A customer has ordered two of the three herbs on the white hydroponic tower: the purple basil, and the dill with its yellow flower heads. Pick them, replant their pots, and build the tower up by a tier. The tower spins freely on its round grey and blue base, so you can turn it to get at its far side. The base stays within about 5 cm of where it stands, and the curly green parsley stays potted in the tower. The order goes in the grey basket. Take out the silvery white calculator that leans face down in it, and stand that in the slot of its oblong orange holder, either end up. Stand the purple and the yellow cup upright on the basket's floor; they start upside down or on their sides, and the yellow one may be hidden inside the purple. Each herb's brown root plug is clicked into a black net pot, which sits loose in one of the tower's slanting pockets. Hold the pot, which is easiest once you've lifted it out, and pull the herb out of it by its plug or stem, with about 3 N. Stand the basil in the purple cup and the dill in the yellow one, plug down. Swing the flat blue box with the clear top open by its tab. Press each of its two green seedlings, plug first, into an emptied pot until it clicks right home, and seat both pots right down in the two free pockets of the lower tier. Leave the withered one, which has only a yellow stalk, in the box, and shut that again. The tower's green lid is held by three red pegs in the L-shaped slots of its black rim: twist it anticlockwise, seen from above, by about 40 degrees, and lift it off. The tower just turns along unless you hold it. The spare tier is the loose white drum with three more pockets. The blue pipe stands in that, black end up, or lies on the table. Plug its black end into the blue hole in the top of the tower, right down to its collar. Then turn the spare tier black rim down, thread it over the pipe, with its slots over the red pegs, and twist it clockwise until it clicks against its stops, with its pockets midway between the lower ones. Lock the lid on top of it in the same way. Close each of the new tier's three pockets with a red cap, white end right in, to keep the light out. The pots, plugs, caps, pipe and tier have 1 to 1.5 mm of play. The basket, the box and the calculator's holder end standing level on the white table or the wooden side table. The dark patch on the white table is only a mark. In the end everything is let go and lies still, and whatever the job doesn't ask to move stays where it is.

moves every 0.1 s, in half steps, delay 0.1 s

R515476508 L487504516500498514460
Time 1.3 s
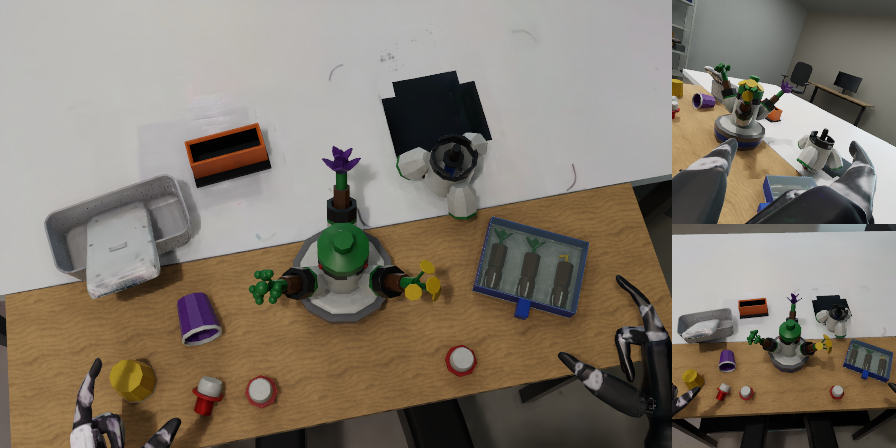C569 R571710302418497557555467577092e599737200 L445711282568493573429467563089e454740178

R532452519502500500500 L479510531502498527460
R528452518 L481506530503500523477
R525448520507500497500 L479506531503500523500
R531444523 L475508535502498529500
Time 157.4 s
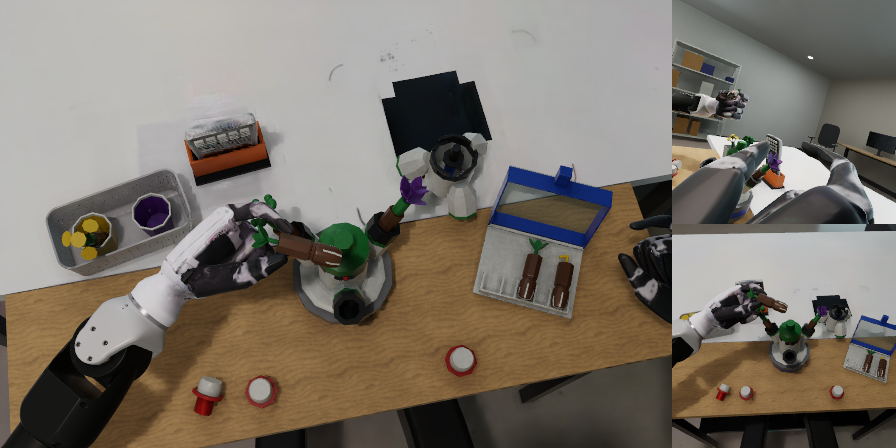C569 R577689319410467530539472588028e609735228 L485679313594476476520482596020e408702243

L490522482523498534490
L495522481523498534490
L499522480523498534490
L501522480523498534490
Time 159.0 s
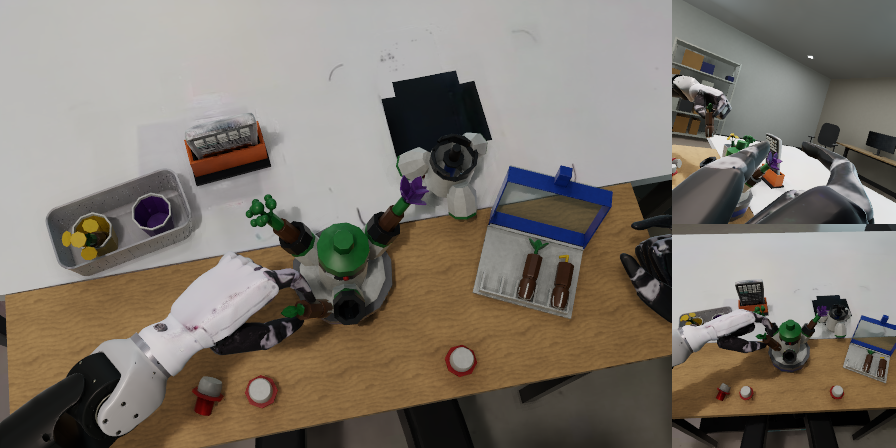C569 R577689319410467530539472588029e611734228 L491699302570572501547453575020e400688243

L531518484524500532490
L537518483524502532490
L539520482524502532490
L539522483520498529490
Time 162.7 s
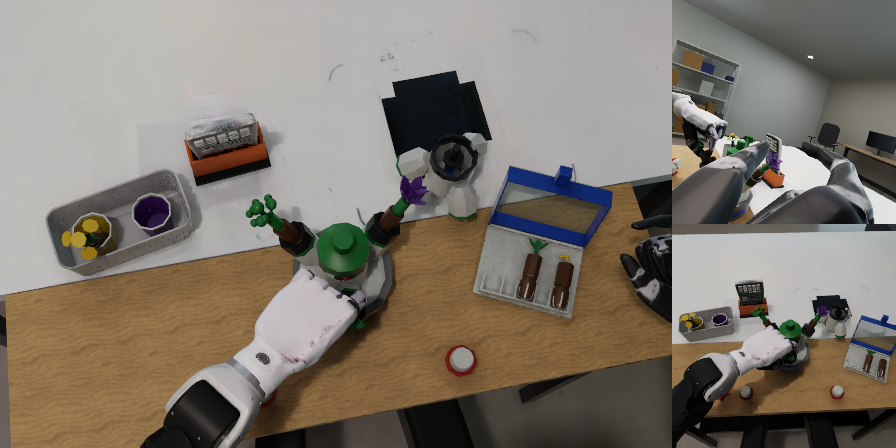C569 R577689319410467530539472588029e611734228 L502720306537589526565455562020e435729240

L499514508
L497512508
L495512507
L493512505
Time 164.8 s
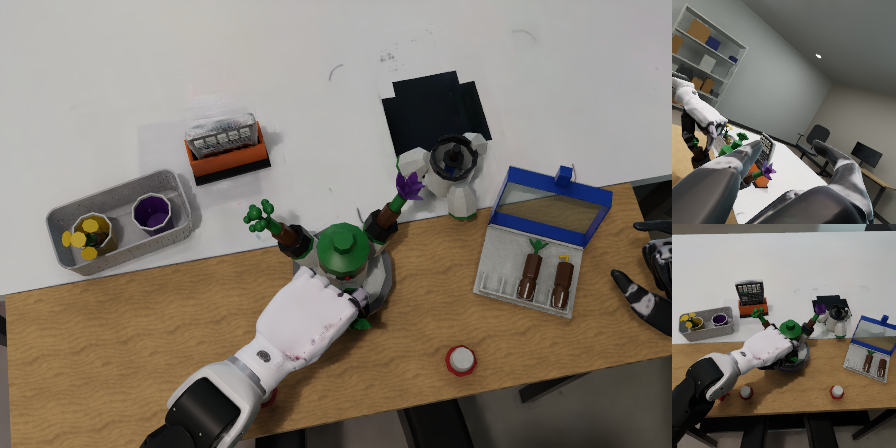C569 R571678312407475529538446575045e611734229 L502720307537589525565455562028e434729240

R470454469535506481500 L460440482501498492500
R470458471537506481500 L447438486502496486500
R469464475535506481500 L433454488501494480500
R471468478533506483500 L425466489502492476500
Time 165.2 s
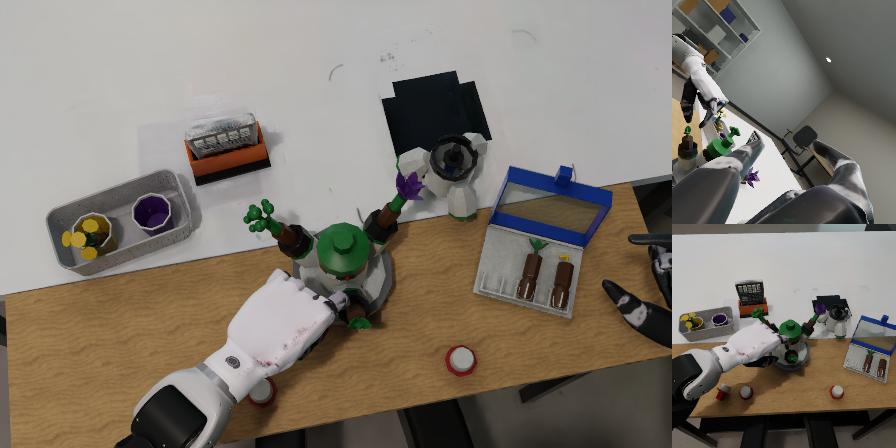C569 R565670306406483529531423556045e610734232 L493709303548584526558448563028e428727236

R478474483524504489500 L438482493501492482500
R480478485522504489500 L439488491499492482500
R478480485524504485500 L435482490498492475500
R478480485524504489500 L434486492497492479500
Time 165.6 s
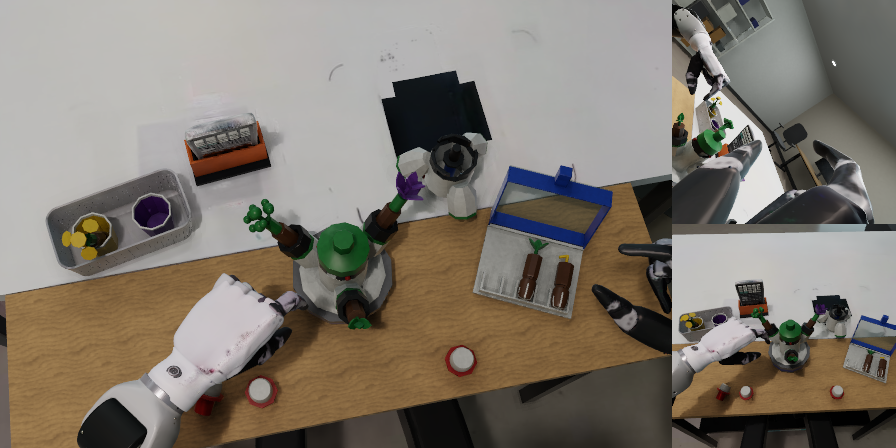C569 R562668304405487530526414544045e609734235 L483705302558577527547441565028e423727229

R478484485524504489500e483504520 L432486492497492477500
R476484484526504486500 L431480490498492473500
R478486487522504487500 L434486492497490477500
R477488489524504487500 L435486490497492479500
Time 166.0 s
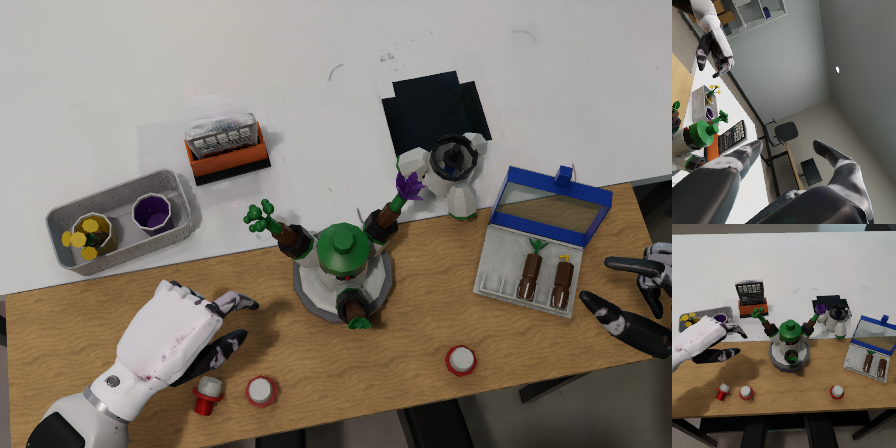C569 R558666301405491531519406529045e607734238 L471702301569567528534436569028e419727220

R476488486526504486500 L433480488498492475500
R479488489522502489500 L436482493499492478500
R479492491522504489500e528480514 L437484491497492477500
R477496491526506486500e565460512 L433480490498492473500
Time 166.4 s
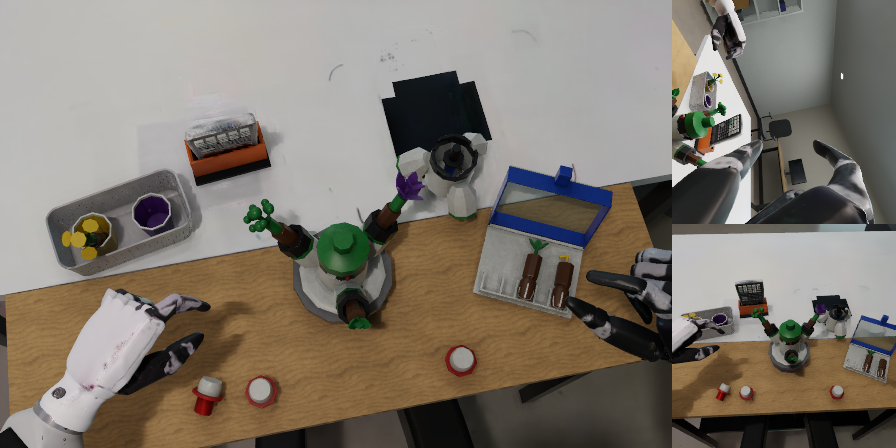C569 R553664299406493533512401511045e610732241 L458698299580552530517432571028e417726213

R481500491523504483500 L439482491499492478500
R483502491523504481500 L439484491497492477500
R479502493527506482500e552456518 L435478490498492475500
R481502493523504483500 L438480493499492480500
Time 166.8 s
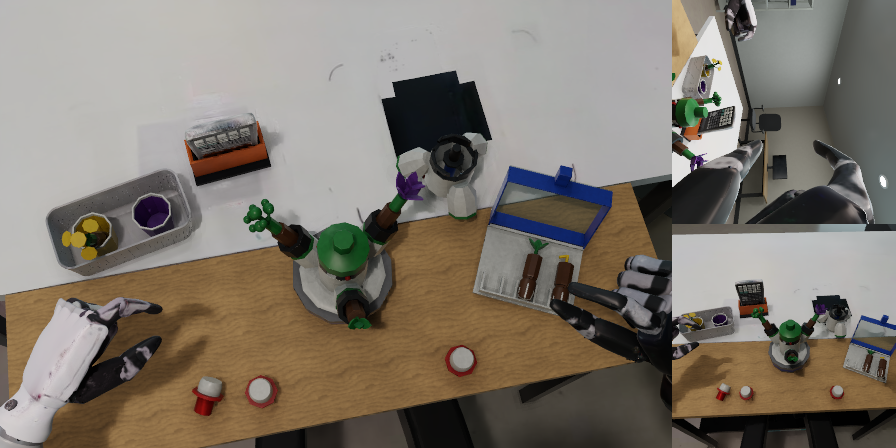C569 R549665296406497535501400494045e617727243 L446694297586539533502432573028e415726209

R482502495523506483500 L439480491499494478500
R479506495525506483500 L435478490498494473500
R481504493522504487500e524472518 L440482493499492478500
R479508495526506486500 L468490495499496490500
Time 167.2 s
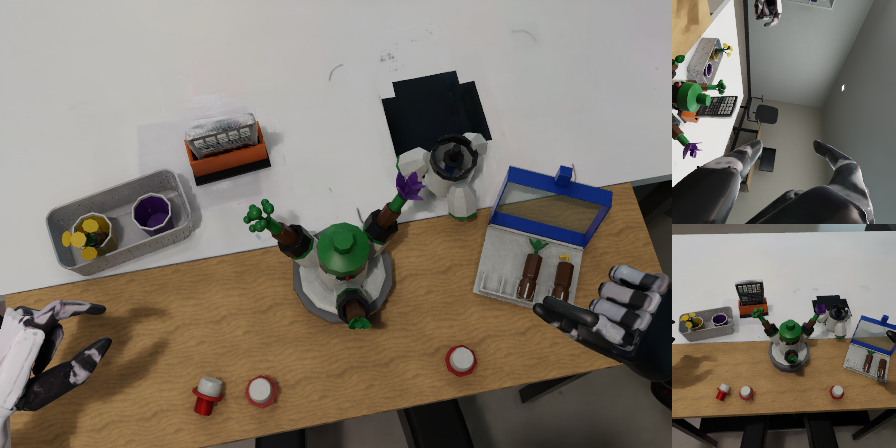C569 R545667295408501539490403479045e621722245 L435691296590525537488434574028e415725206

R474514498531508480500 L492496497
R468518497533506481500e509480524 L503496496e509508507
R468520495533506481500e513476524 L503496496e513510510
R472524500535508479500 L502494500
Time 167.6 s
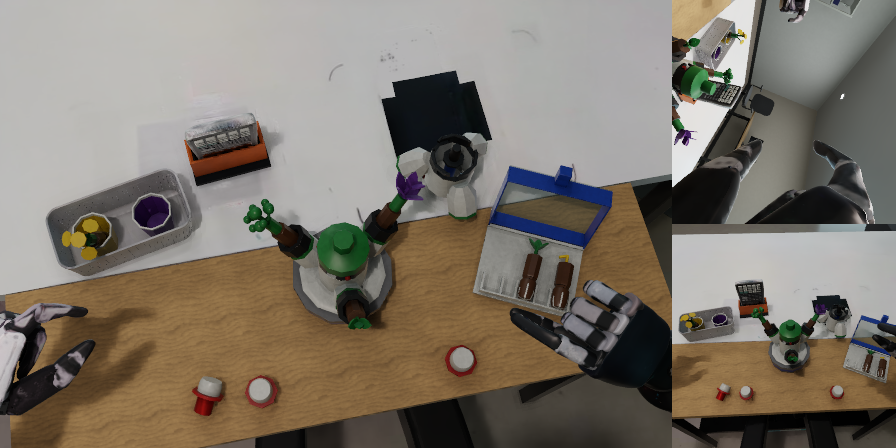C569 R539672294411504544475412459045e622720248 L434691296590525537488434574028e415726206

R472526500535508479500 L504494501
R467530501533506481500 L504492501
R466534499533506483500e505482523 L502494500
R465538501533506483500e511476524 L502494500
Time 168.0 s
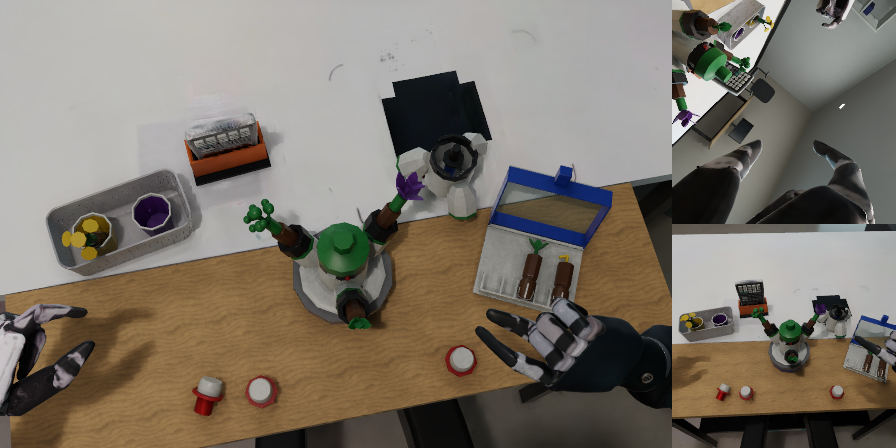C569 R533679294413506550463426444045e622719251 L434691296590525537487434574028e416727206

R471538506535508479500 L504494499e511508510
R470540510535508481500 L504494499e512510512
R467544507533506483500 L504492501
R465548507533506483500e496488524 L504492501
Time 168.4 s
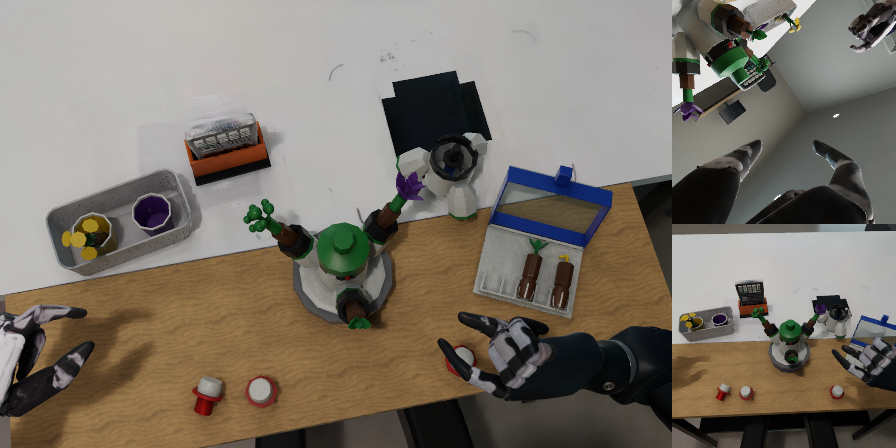C569 R527690295417507556449449431045e622717254 L434691296590525537487435575028e417727207

R465550507533506483500e498484524 L504492501
R468552509535506481500 L504494501
R470552514535508483500 L502494500
R477532507520504491500 L504494501
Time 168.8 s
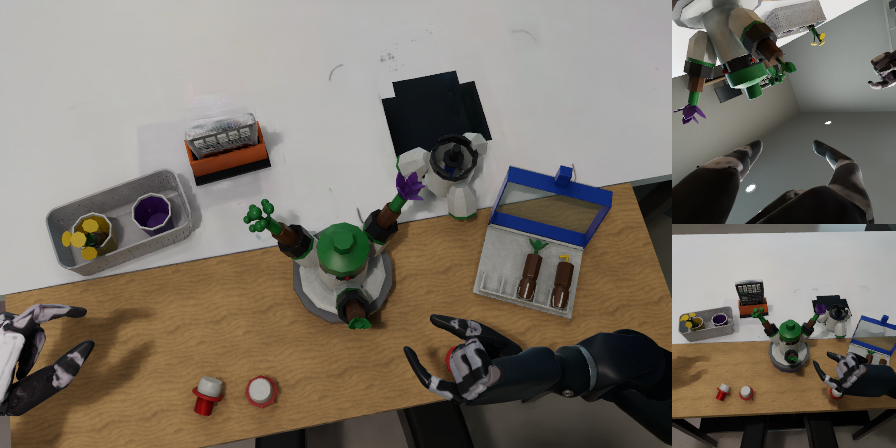C569 R521702297421504562440474425045e620717257 L434691296590525537487435575028e418728208

R475532506517502492500e484506512 L504494499e510508512
R472546510526504488500e480508511 L504494499e512508512
R476542511520504489500 L504492501
R476538511517504492500 L504492501
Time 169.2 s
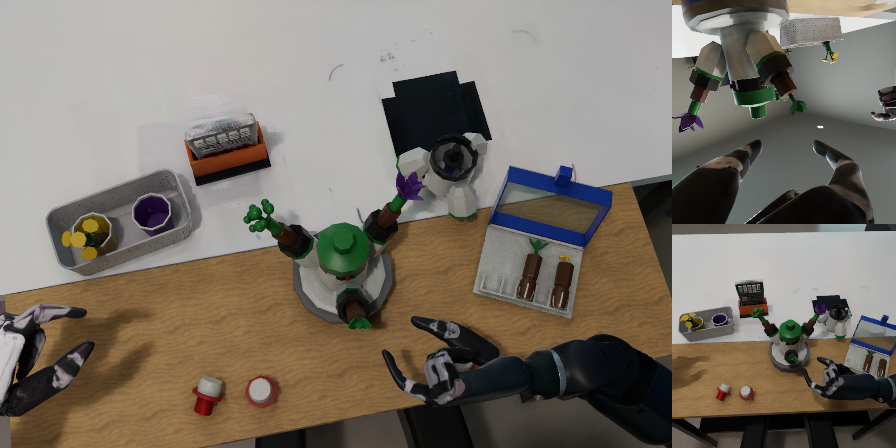C569 R516712298423502564436491424045e616720258 L434691296590525537487435575028e419729208

R474546512522506491500 L504492501
R474550510520504491500 L502494500
R483524506510502498500 L502496500
R485518506508502497500 L502496498
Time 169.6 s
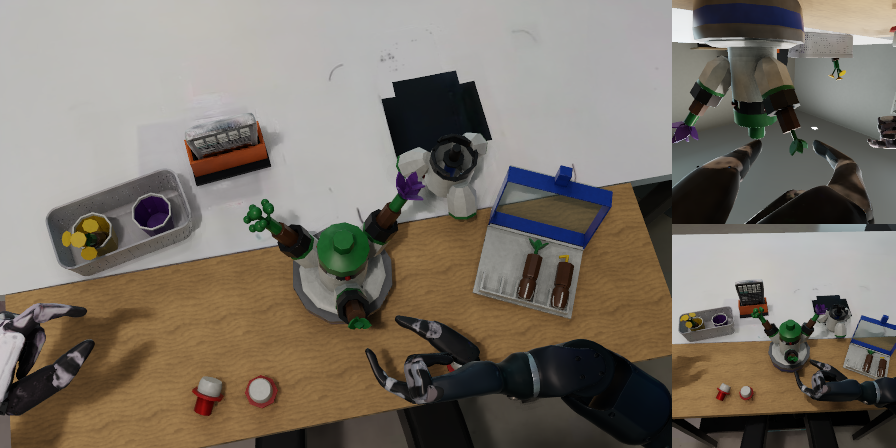C569 R513720300425499566434503425045e612722258 L434691296590525537487434574028e419729209

R487522504511502496500 L502496498e511506510
R487526506509502495500 L502496498e512508512
R489520504508502497500 L502494500
R489516504506502499500e496496512 L502494500
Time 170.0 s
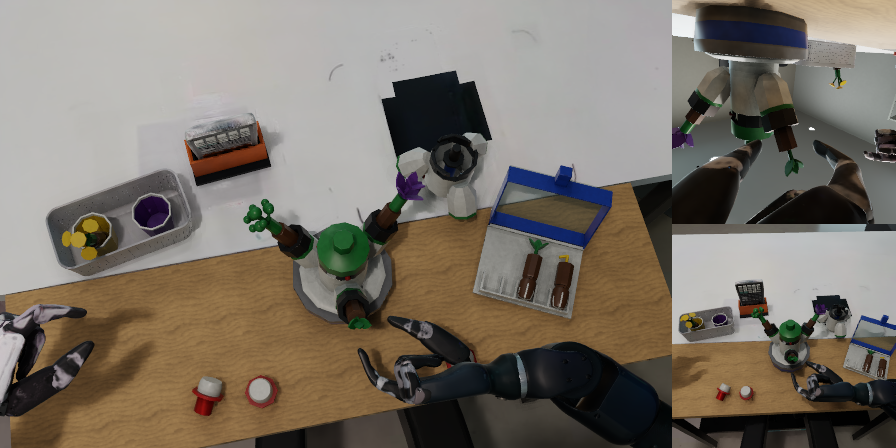C569 R511724301426498567433510426045e611723258 L434691296590525537487434574028e420729210

R492512503504502499500e500492514 L504496501
R495508507507500497500 L504496501
R496504512508502497500
R495508509508502497500
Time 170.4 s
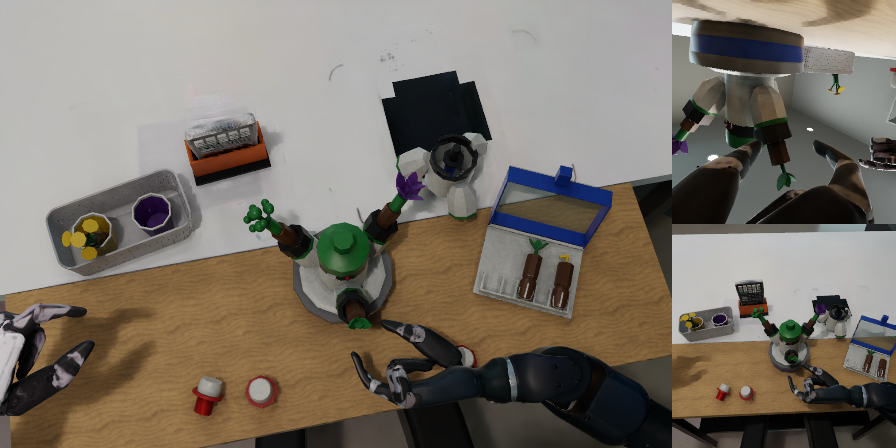C569 R510728301426498567433514427045e610723259 L434691296590525537487434574029e421730210

R493506503
R495500503
R496496501e501494508 Le507504507
R498496502 Le507504507
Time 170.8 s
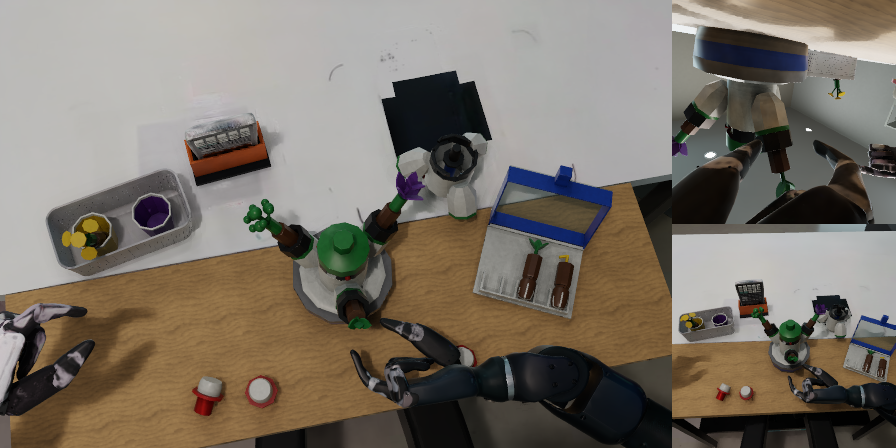C569 R509730301426498567433514427045e609723259 L434691296590525537488434574029e421730211

R499494504
R501492506
R501494506
R501494506
R499494504
R499492504
R499492504
R499494504
R499494504
R499494504
R495494521
R490494539
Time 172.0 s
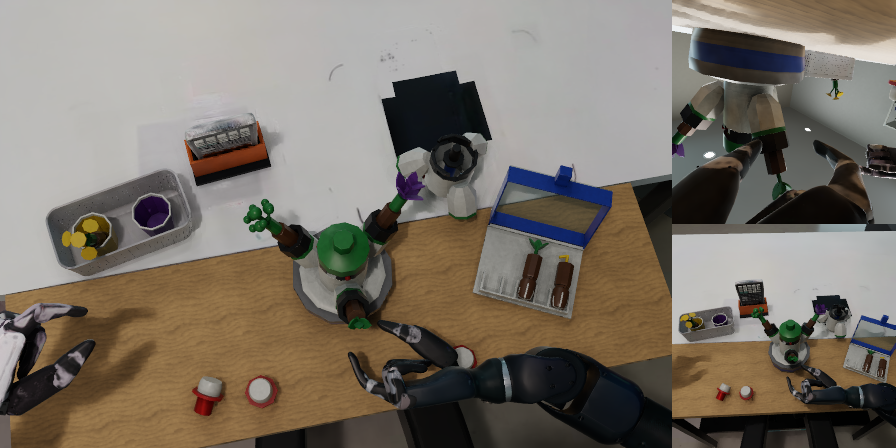C569 R509730303427498568433515428045e608723261 L434691296590524537488434574029e421730211

R484494540
R479490531504502503500
R473490516502504502500
R473492504502508502500
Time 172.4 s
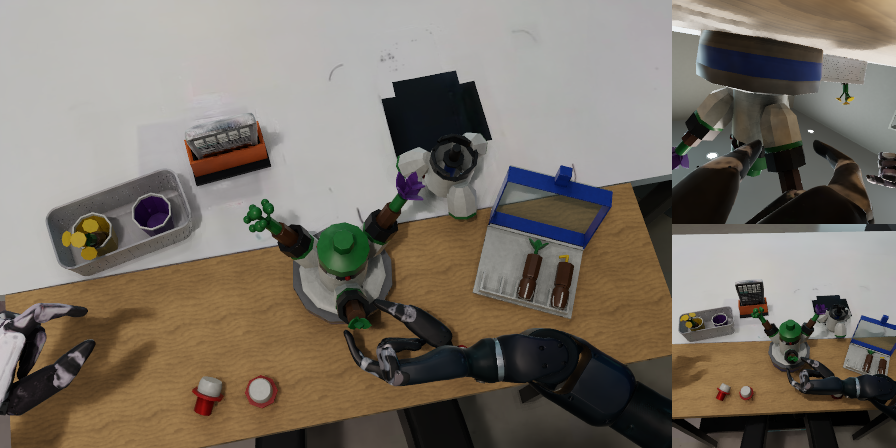C569 R506730309429497570431515430045e605723263 L434691296590524537488434574029e421730211

R466492495502512502500
R461492488502514502500e483504506
R452494485500516502500e476506509
R449494488502518500500
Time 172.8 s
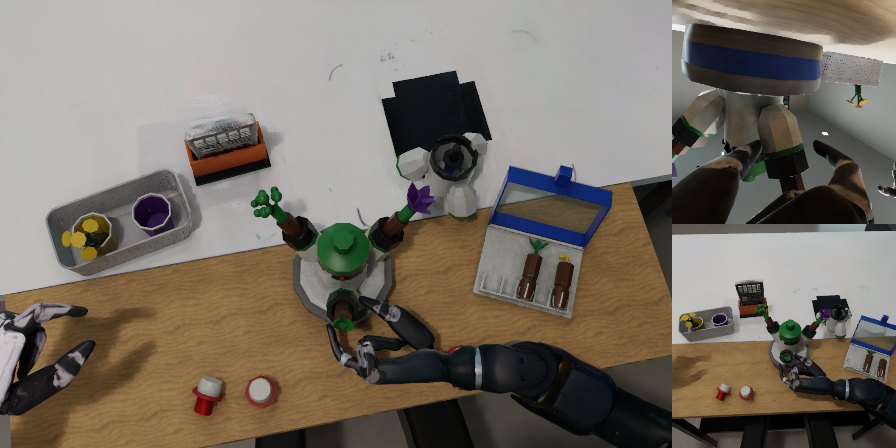C569 R500731308438498578423516439046e600725264 L434691296590524537488434574029e421730211

R448486498501520504500
R443488500499520504500e449510515
R445492504499520504500e448502523
R446488510502520502500
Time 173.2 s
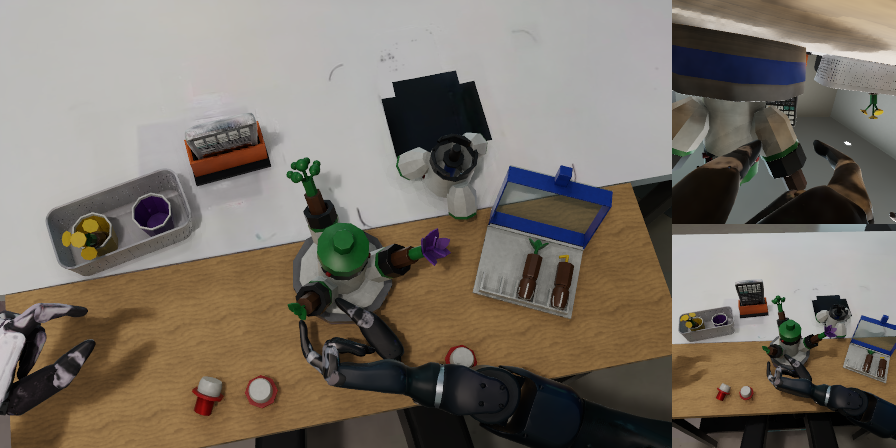C569 R491731309451498587414515451046e592727265 L434691296590524537488434574029e421730211

R450482523503520505500
R454486524501518504500e444494524
R467488515502512502500e463484533
R473484516504510501500
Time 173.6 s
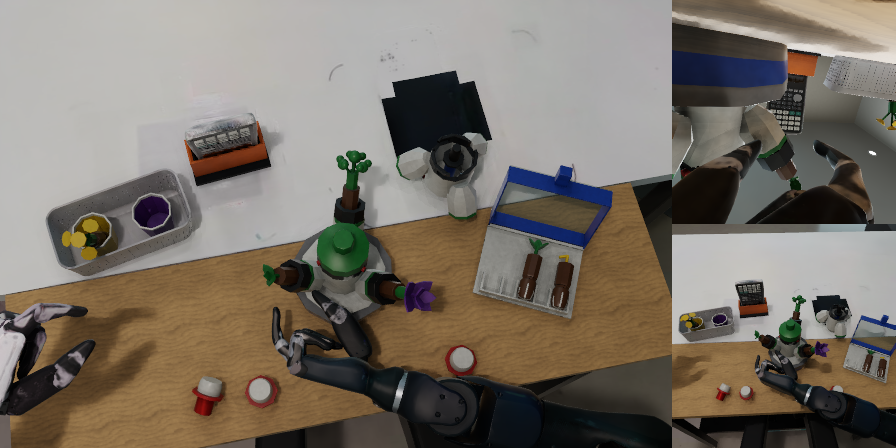C569 R485730313461497592409515462046e584727268 L434691296590524537488434574029e421730211

R481486521502510502500
R481490517502510502500e476482527
R486492514502508502500e481474534
R486488516504506501500
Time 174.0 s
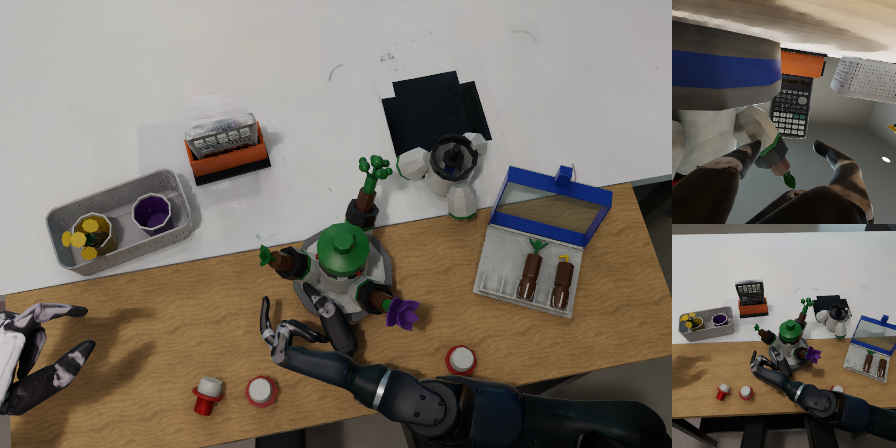C569 R482731316467498594406515468046e580725271 L434691296590525537488434574029e421730211

R489484521504508501500
R489488517502508500500
R490492513e486474528
R493494507e492474527
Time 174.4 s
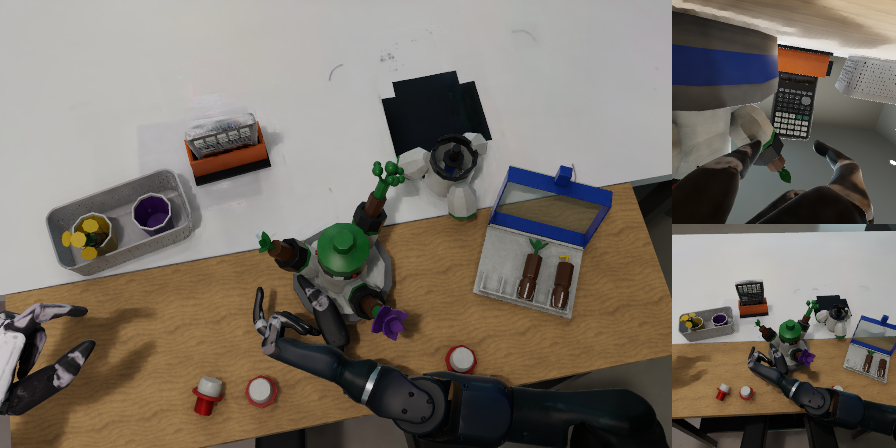C569 R481730318472498596405514472046e578723274 L434691296590524537488434574029e421730211

R495486507
R501488508
R501494504
R502498502
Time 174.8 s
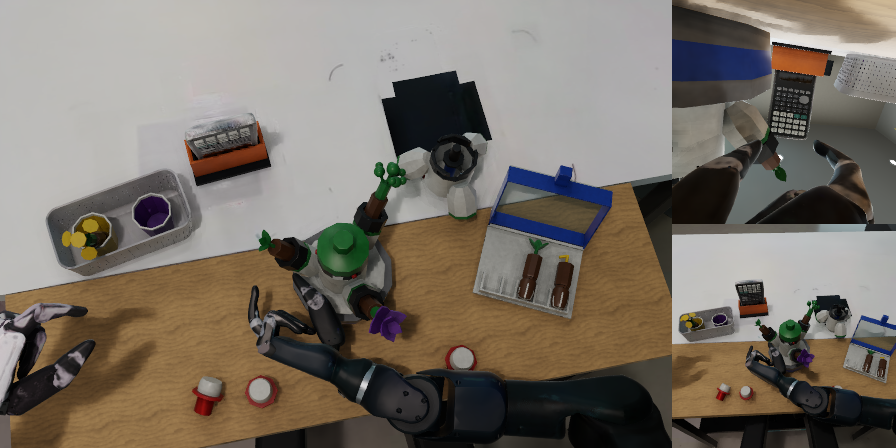C569 R480729318471496596405515472046e577721277 L434691296590524537488434574029e422731211

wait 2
R498494488 L524512489
R498490475500502502500 L550524479
R495486467 L565534471
R494492471e495482518 L546530478
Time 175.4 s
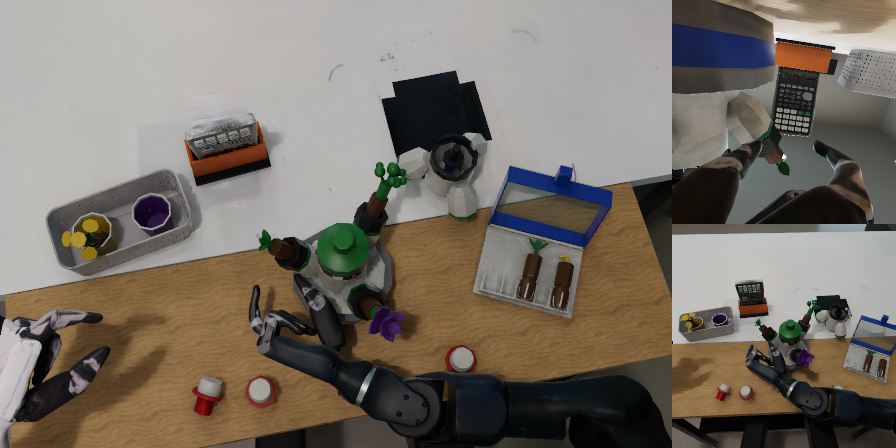C569 R480728315473497596405514474046e577720277 L442693292589525537488433573029e427734208

R505496464493498503512e507480519 L548530479
R514484462495496505512 L556532478
R524480461495498507507 L569538474
R519496470495498503500 L547528481
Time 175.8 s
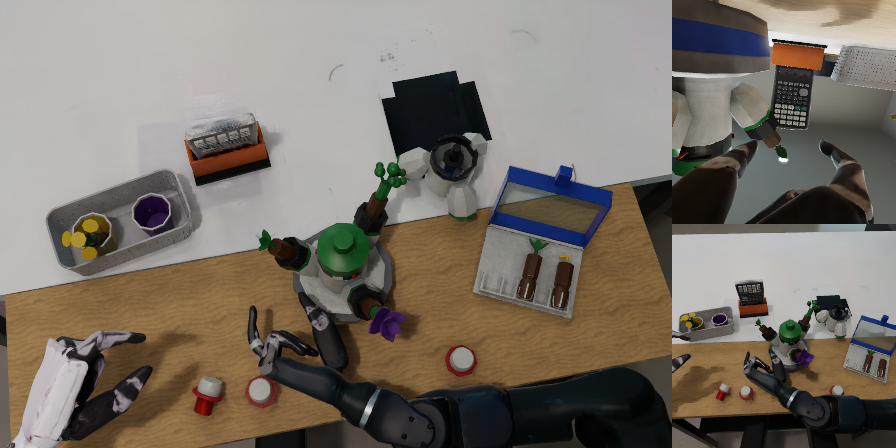C569 R482725308471499596405510472054e580719278 L452699289589525537488434574029e435738203

R530504464492498503500e530494500 L549526483
R545504458487498506500e543496496 L559528484
R552498449484496510500 L573534483
R539498471489500506500 L548522487
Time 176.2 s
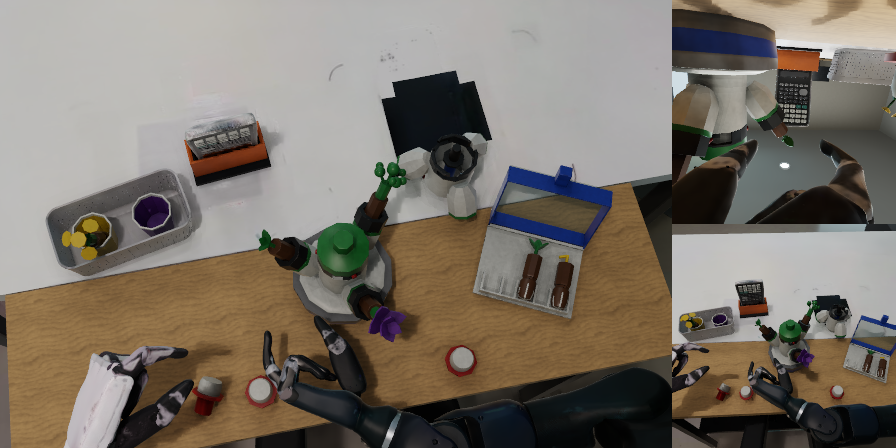C569 R489724301470505595405503469054e586719277 L463704286589525537488434574029e445742199

R543506468483500508500 L550522489504500501500
R552504461476498513500 L560526493509500505500
R546504464480498511500 L554522492508502501500
R547508471476498513500 L539516496516502504500
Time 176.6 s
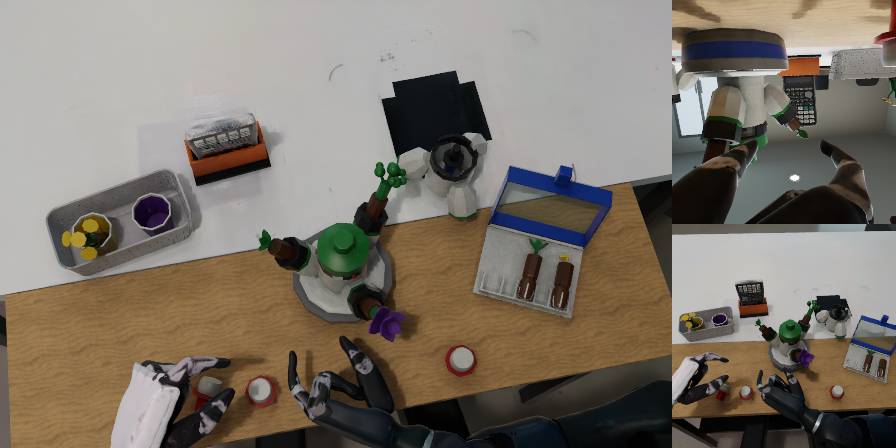C569 R497724295468515593405492469054e595720273 L472708285588527538491429569029e452743197

R551506469469496518500 L532514501525500512500
R555502468465496521500 L528514504530500517500e399472473
R554504474465496519500 L526512504532502517500e312440472
R550502477465496519500 L525526492530508529500
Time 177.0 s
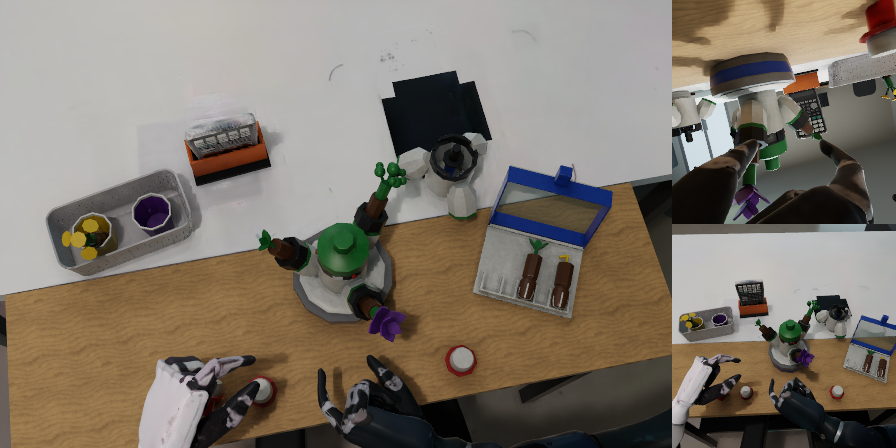C569 R504724290462529588409474469054e604719268 L476707288585523548493416553029e446741197

R549502481467496519500 L524532491528510532500
R547500485467496519500e559506440 L523520497530508529500e401446544
R544502486467498519500e556508434 L520512503533506525500
R543510482463498519500 L517510507533506525500
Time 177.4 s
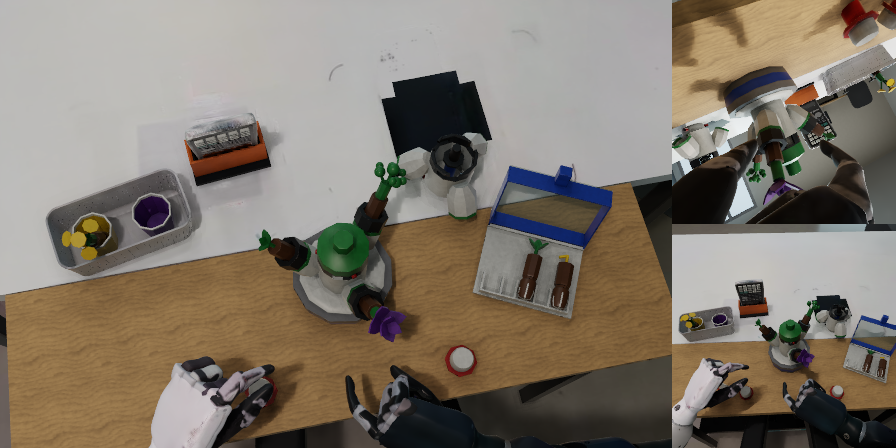C569 R512722288454541578415454474054e614718262 L480711287581528551511406533029e423732200

R541510482463496519500 L517508507533504523500e471480546
R540498492467496519500e543494452 L515506506533504521500
R537498495467496519500e538500445 L515506508533504521500
R534506489465496519500 L515504510533502521500
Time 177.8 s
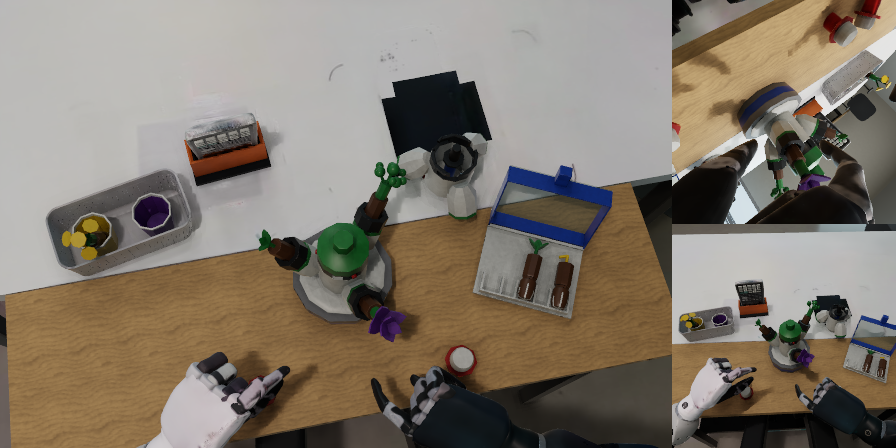C569 R518722287444552565424436485054e622716255 L483712288578528557527404510029e419728208

R530510488465496519500 L517502509534502519500e481482546
R529504498467498519500 L515502508534504519500e477476549
R530502504467498519500e520500460 L515506508535504523500
R527500508469496520500e516506458 L510504512535502521500
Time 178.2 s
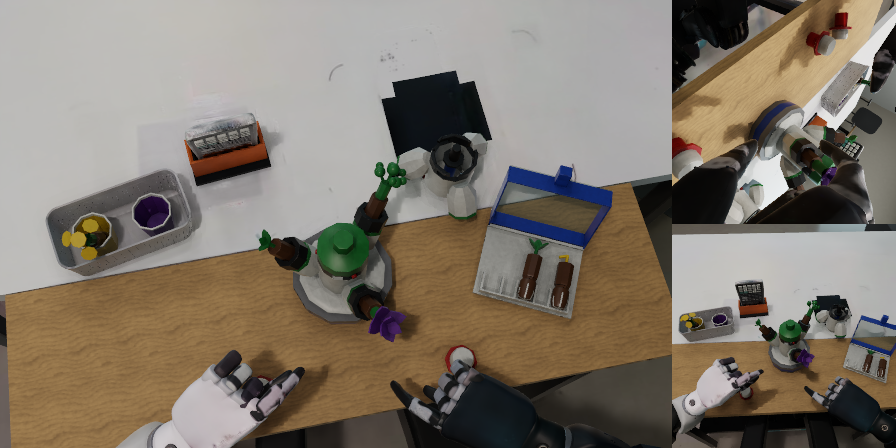C569 R523721287434557549435424500054e627715249 L487713289575525562541410487029e417726215

R524508502465496519500 L512502512534502519500e483476546
R520510503465496519500 L513502510534502519500e481470548
R519502509467496519500 L513504508535504523500
R516500513467496519500 L511504510535502523500
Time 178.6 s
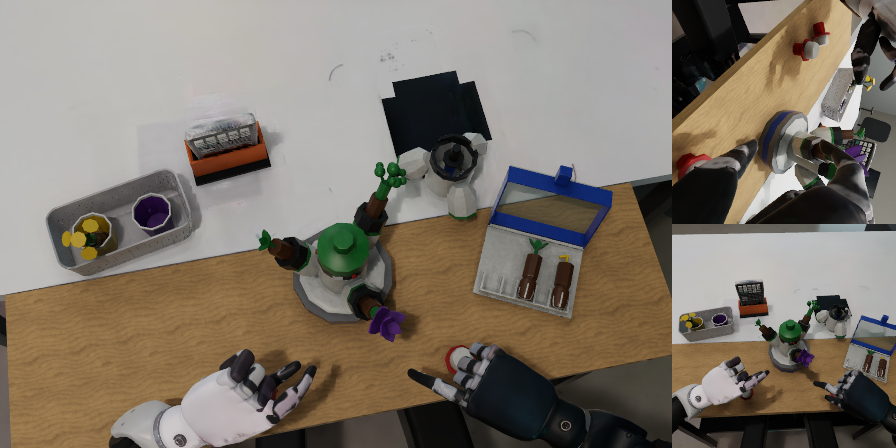C569 R526722288424556532447417519055e629714246 L489714291572519567552422466029e415723223

R514498516469496520500e503498496 L510502512535502521500
R511498520471496520500e498502500 L511502510533502521500e492480537
R507498521469496522500 L512502512533502521500e492478537
R502500527467496521500 L513502508535504521500
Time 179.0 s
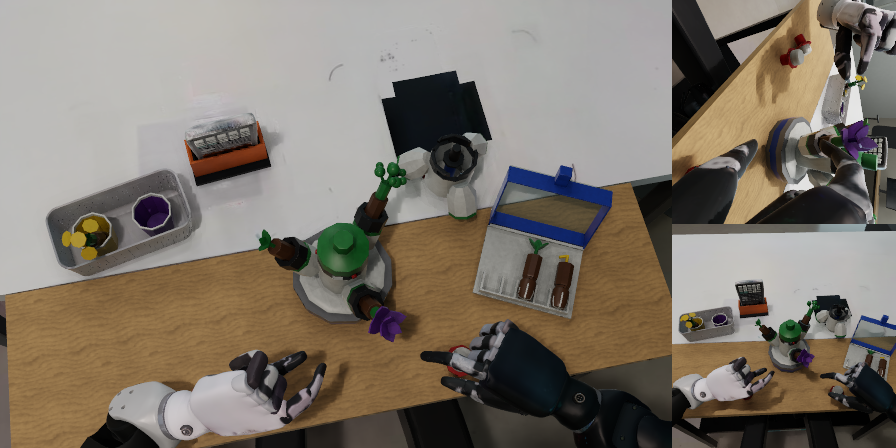C569 R529722291416551517458418537055e629714246 L492714293570513570563441449029e415720229

R497494532471496520500 L509502509535502521500
R486492542473496520500 L511502510533502521500
R476490551475496521500 L511502510533502521500
R461490559479496517500 L511500510532502519500
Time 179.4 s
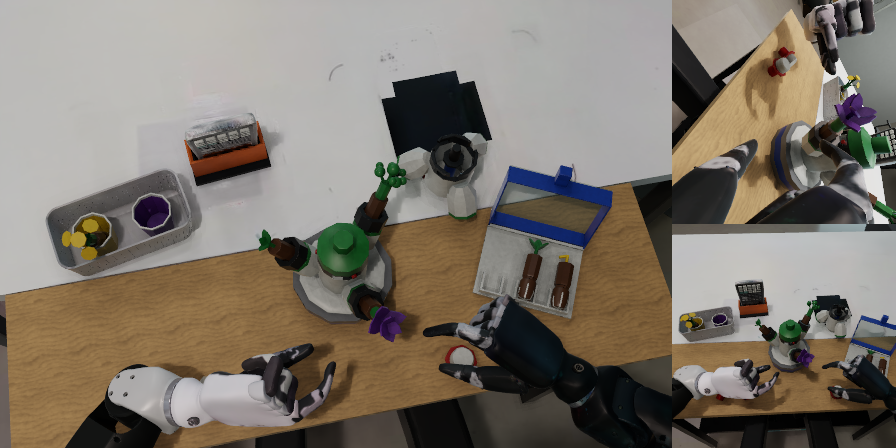C569 R528722299409541505468423555055e626715251 L494715295569507572570465437029e414717234

R452490564484496516500 L511500508532504519500e491474531
R457490546490496511500 L509500505522504513500e490474525
R448494537493496509500e454506550 L507504507522502515500
R443498530493496509500e451508545 L505506509526500518500
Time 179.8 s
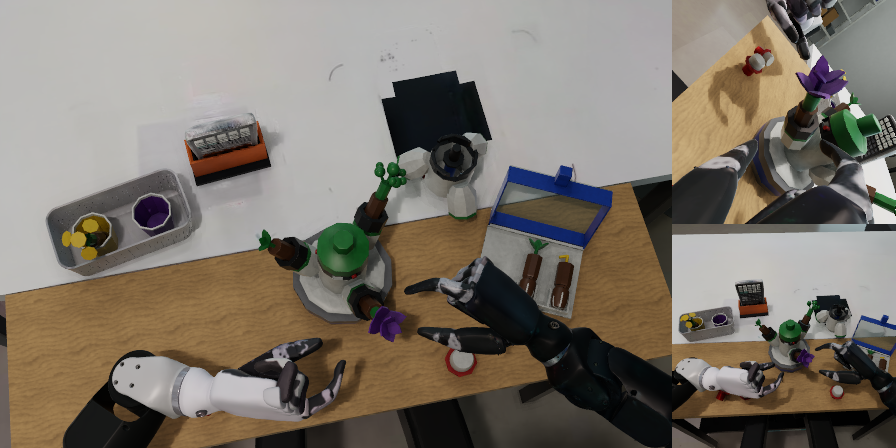C569 R521722309407536500472427563055e618717258 L496715296570500572571485431029e414714238

R454496526495498507500 L503504505520500513500
R472488512499498506500 L505500507522502513500
R488492502 L507504507530502519500
R494496499 L509502509533502521500
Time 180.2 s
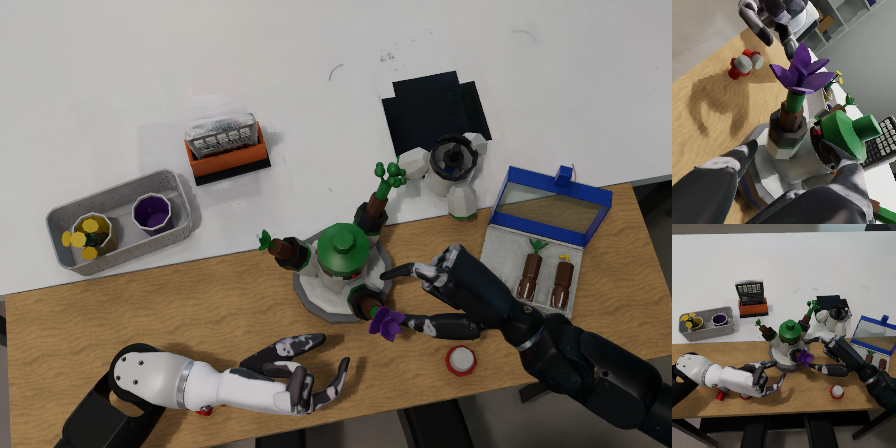C569 R516722312406533499474428564055e613718263 L497716297570495571571506430029e414712241

R496496497 L511502510533502521500
R496498497 L511502510533502521500
R496496497e502490510 L511500508535502521500
R496496497e502488510 L513500508534502519500e493474521
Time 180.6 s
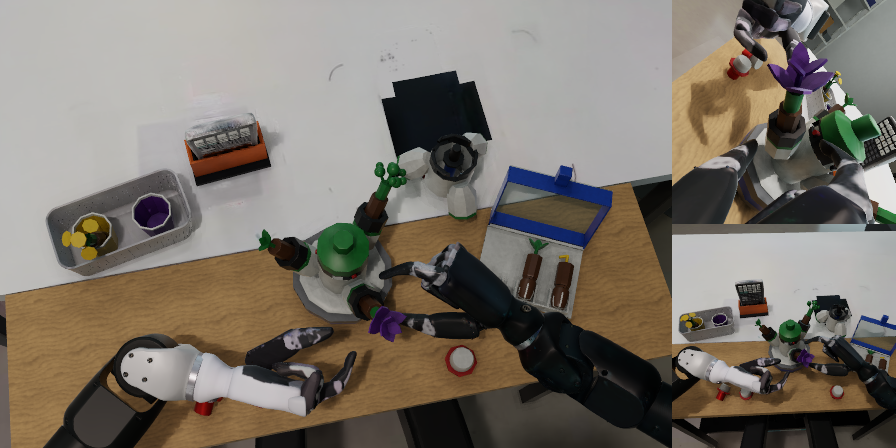C569 R515722312406533498474428564055e613718263 L500717299572489569568533434029e414709245

R498494500 L513500510532502519500e493470523
R502494502 L511500510522502515500
R500496500 L511496510513502508500
L511498510507500505500
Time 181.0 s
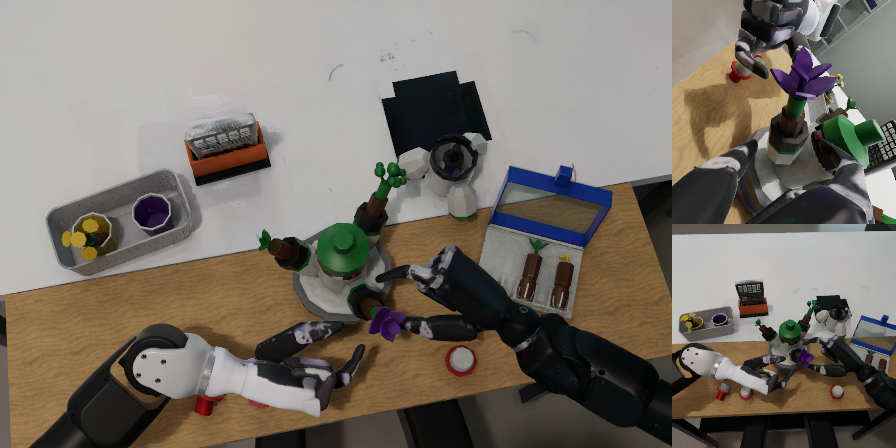C569 R515722312406533497473428564055e613717264 L503716301574484566563550441029e414706248

L513500510505500505500
L513500508505500505500e503484519
L513502508e501482518
Re503490508 L505502505
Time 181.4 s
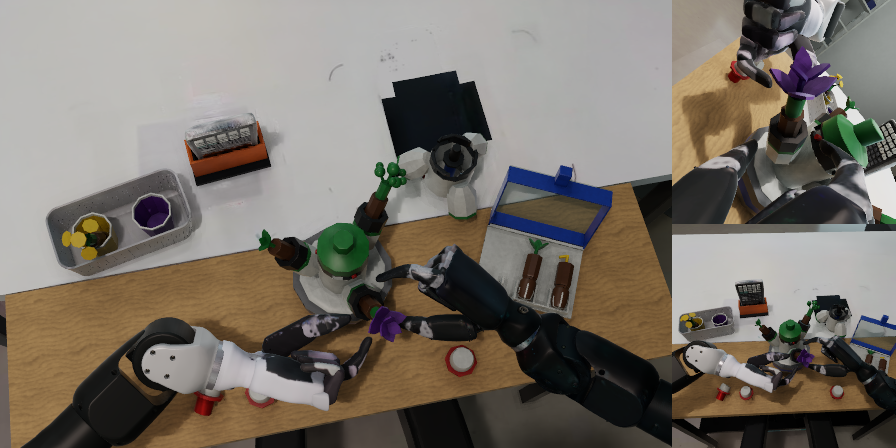C569 R515722312405532498474428564055e613716265 L505716302574484565563553442029e415705250

Re503490508
hold
R502496502 L498504500
L498504500
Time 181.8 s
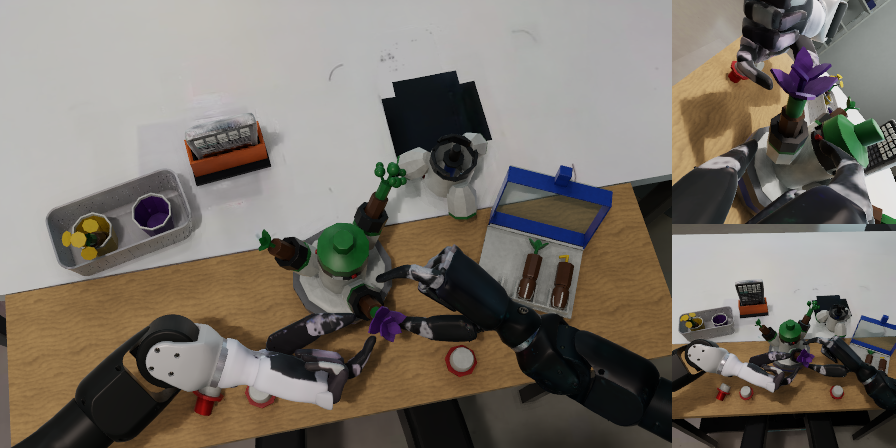C569 R515722312406533498473428564055e613716266 L505715302574484565562553442029e415704252

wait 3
R488504498 L507500507
R480506499 L514498514
R478506499 L518496515502502500500
R478506499 L518496513
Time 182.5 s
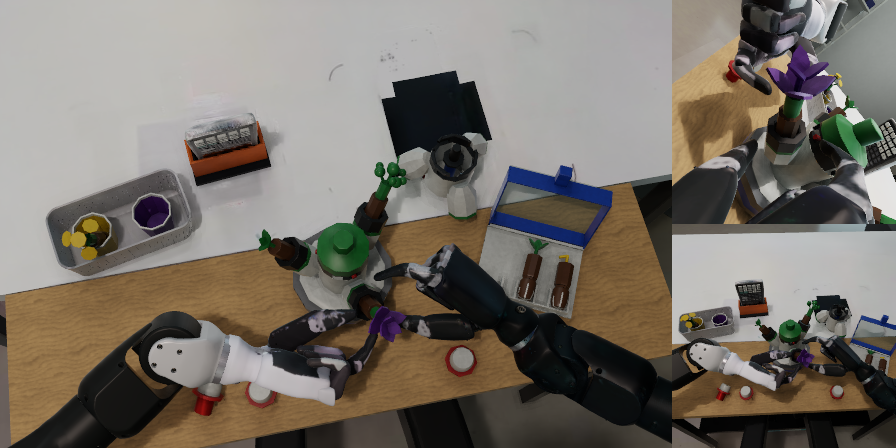C569 R513722312405532498474428564055e612716266 L507715304574484565562553443029e416703253

R484506500 L513498508
R484506500 L513498506
R484506498 L513500506e506488515
R482508497 L515498508e508486517
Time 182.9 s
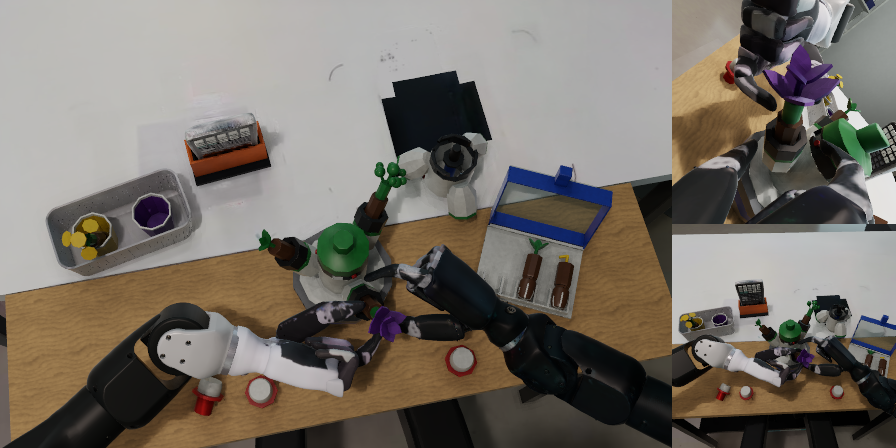C569 R511723312405532498474428564055e610717267 L509715306574484565562554443029e418703256

R484506498 L511496508
R490504499 L507496505
R494502499e497494508 L504498501
R498504500500500500460e499494508 L504500499498500500469
